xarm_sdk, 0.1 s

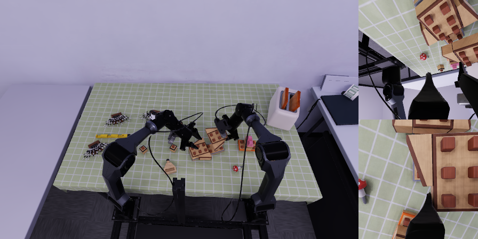R 355 -188 97, 3 22 -98, 92 37 11, 63. L 256 -34 170, -14 -66 -74, 93 -35 14, 43. Camera -195 18 1016, 57 4 -82, 3 -100 -2
right.set_servo_cartesian([354.8, -188.0, 97.1, 173.4, -10.9, 112.8])
right.set_gripper_position(539)
left.set_servo_cartesian([256.5, -34.0, 170.2, 169.6, 41.6, 62.6])
left.set_gripper_position(362)

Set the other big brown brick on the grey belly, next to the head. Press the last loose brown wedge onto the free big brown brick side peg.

right.set_servo_cartesian([345.9, -183.9, 76.6, 175.8, -17.8, 109.8])
right.set_gripper_position(187)
left.set_servo_cartesian([257.0, -34.5, 169.7, 169.3, 41.6, 62.4])
left.set_gripper_position(368)
